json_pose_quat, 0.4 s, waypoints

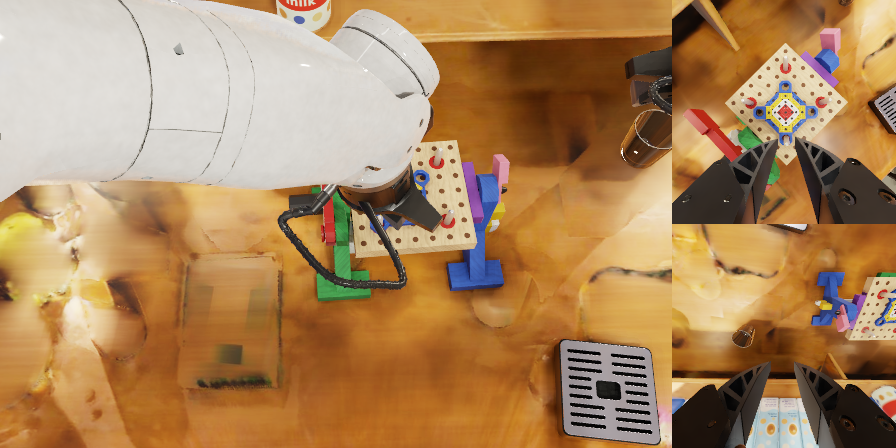R 464 -300 277, 29 3 -96, -5 100 2, 30. L 386 -21 187, 17 -15 -97, -67 -74 0, 31. Camera 94 39 784, 42 -1 -91, -4 -100 0
{"right": {"position": [0.464, -0.300, 0.277], "rotation": [0.149, -0.022, 0.988, 0.013], "gripper": 0.030}, "left": {"position": [0.386, -0.021, 0.187], "rotation": [0.042, 0.927, -0.357, 0.106], "gripper": 0.031}}

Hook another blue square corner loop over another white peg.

{"right": {"rotation": [0.149, -0.022, 0.989, 0.013], "gripper": 0.031}, "left": {"position": [0.441, -0.071, 0.191], "rotation": [0.042, 0.926, -0.358, 0.108]}}
